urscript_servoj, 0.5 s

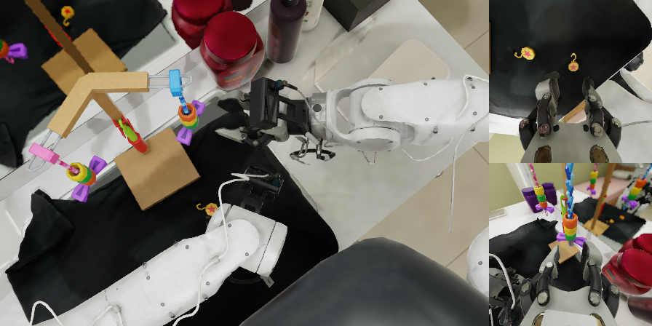R joints -29 -11 11 -125 -22 0 -2, 424 -122 239, 64 74 -22, 76 -65 0, 42. L joints 18 -79 0 -107 26 37 -87, 242 -44 79, 2 -7 -100, -85 -52 2, 42. Camera 211 -7 980, 17 -13 -98, -61 -79 0
servoj([-0.5028, -0.1955, 0.1950, -2.1876, -0.3755, -0.0008, -0.0310]) # right
rq_move(167) # right
servoj([0.3069, -1.3874, 0.0073, -1.8727, 0.4519, 0.6391, -1.5155]) # left
rq_move(167) # left

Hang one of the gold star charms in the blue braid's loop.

rq_move(166) # right
servoj([0.2095, -1.4730, 0.1255, -1.7792, 0.3069, 0.6743, -1.4590]) # left
rq_move(165) # left
